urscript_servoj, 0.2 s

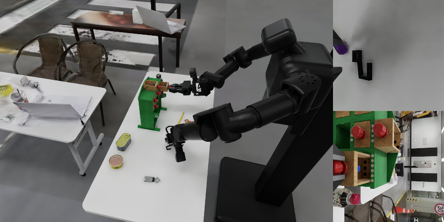R joints -36 -37 68 -103 -55 0 -58, 559 -96 218, 98 3 -20, 3 -100 0, 20. L joints -86 39 -133 -83 -102 -7 11, 498 157 45, 28 -50 -82, 88 48 0, 32. Camera 330 950 1042, 17 -70 -69, -97 -24 0
servoj([-0.6207, -0.6463, 1.1844, -1.8046, -0.9573, -0.0001, -1.0046]) # right
rq_move(207) # right
servoj([-1.5043, 0.6790, -2.3215, -1.4424, -1.7723, -0.1299, 0.1959]) # left
rq_move(179) # left

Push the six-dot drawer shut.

servoj([-0.6208, -0.6340, 1.1847, -1.7859, -0.9492, -0.0101, -1.0035]) # right
rq_move(212) # right
rq_move(178) # left
